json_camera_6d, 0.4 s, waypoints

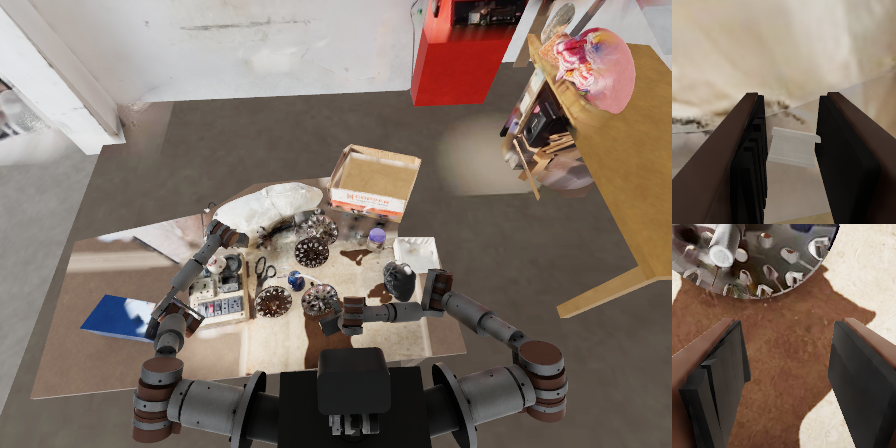R 5 321 1215, -14 11 98, 92 -36 18, 34. L -431 89 1466, -2 28 96, 100 8 -1, 19. Camera 1336, -2 -48 -88
{"right": {"position": [0.005, 0.321, 1.215], "rotation": [-0.374, -0.926, 0.050, 0.916, -0.360, 0.175], "gripper": 0.034}, "left": {"position": [-0.431, 0.089, 1.466], "rotation": [0.082, -0.956, 0.281, 0.996, 0.084, -0.007], "gripper": 0.019}}

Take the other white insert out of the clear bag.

{"right": {"position": [0.005, 0.321, 1.215], "rotation": [-0.374, -0.926, 0.050, 0.916, -0.360, 0.175], "gripper": 0.033}, "left": {"position": [-0.398, 0.060, 1.415], "rotation": [0.128, -0.946, 0.299, 0.992, 0.125, -0.028], "gripper": 0.016}}
